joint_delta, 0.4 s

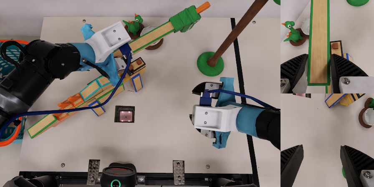R joints 4 60 -48 26 59 -96, 240 -173 166, 37 41 -83, 92 -5 39, 57. L joints -30 94 -79 -15 43 43, 382 35 185, 46 -45 -77, -84 -51 -21, 31. Camera 117 -22 690, 28 1 -96, 1 -100 0

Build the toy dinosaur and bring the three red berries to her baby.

R499500500500500500501 L451490537542456408469
